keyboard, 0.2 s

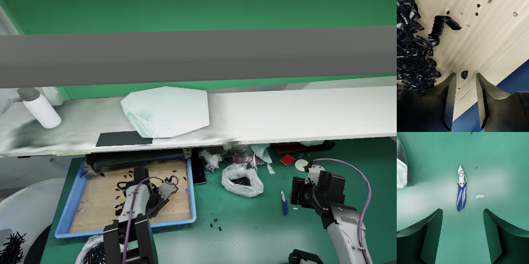R 403 716 314, 10 72 68, 99 0 -14, 57. L -196 829 293, 19 97 15, 64 -1 -77, 27. Camera 866, 0 73 68, 100 0 0

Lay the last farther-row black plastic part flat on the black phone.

L> f1
